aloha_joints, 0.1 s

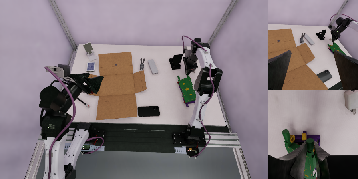R joints -5 134 123 -71 -2 -13, 456 -345 73, 16 3 -99, 15 -99 0, 14. L joints -5 27 62 -31 21 -24, 174 216 408, 90 -43 7, -42 -83 37, 87. Camera -187 29 930, 49 1 -87, 3 -100 0
[-0.083, 0.469, 1.085, -0.538, 0.363, -0.421, 1.00, -0.084, 2.334, 2.151, -1.235, -0.037, -0.226, 0.17]

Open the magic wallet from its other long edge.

[-0.083, 0.469, 1.085, -0.538, 0.363, -0.421, 1.00, -0.004, 2.292, 2.238, -1.350, -0.023, -0.139, 0.00]
